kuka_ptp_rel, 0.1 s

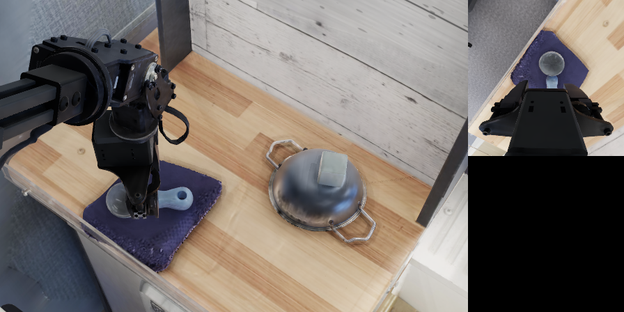R joints 16 1 37 5 55 -117, 234 74 60, -3 1 -100, 77 64 -2, 47. Camera 35 -177 576, 44 33 -83, 60 -80 0

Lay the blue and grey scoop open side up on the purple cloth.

PTP_REL {A1 -0.01, A2 -0.85, A3 -0.87, A4 0.23, A5 2.13, A6 -0.12}
GRIP(56.0)
